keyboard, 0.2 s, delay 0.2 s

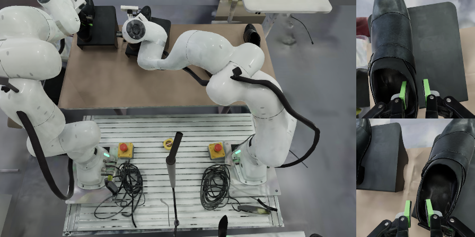R -239 809 821, -28 71 64, 96 21 20, 22. L -477 823 921, 6 85 53, 100 -3 -5, 24. Camera 986, 2 92 40, 100 -2 0

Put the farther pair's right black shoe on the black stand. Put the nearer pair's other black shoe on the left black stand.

R> d27 r11 s3 L> d16 r20 s9 x1
